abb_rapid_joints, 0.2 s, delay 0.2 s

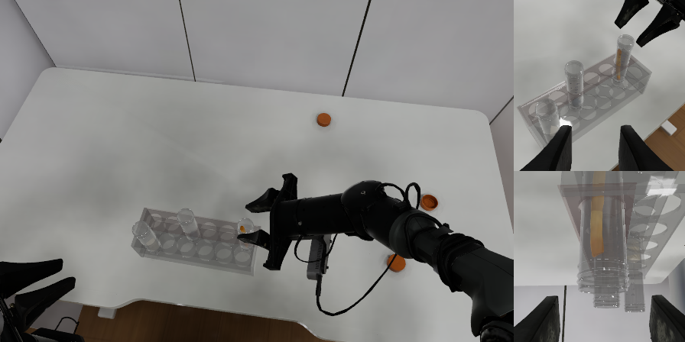R joints 27 97 -49 74 40 65, 256 -6 142, 7 76 -65, -100 9 -1, 51. L joints -37 7 -28 -1 57 1, 100 218 273, 64 -57 -51, -65 -76 2, 25. Camera 19 -49 749, 49 6 -87, 13 -99 0
T_ROB_R: MoveAbsJ [27.4,97.1,-48.8,74.2,39.5,65.4], vmax, fine, tool0;
T_ROB_R: g_MoveTo 51.0;
T_ROB_L: MoveAbsJ [-37.5,7.1,-28.4,-0.9,56.9,1.4], vmax, fine, tool0;
T_ROB_L: g_MoveTo 25.4;

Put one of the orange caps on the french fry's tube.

T_ROB_R: MoveAbsJ [21.1,91.1,-47.0,50.5,41.2,68.4], vmax, fine, tool0;
T_ROB_R: g_MoveTo 51.6;
T_ROB_L: g_MoveTo 26.3;
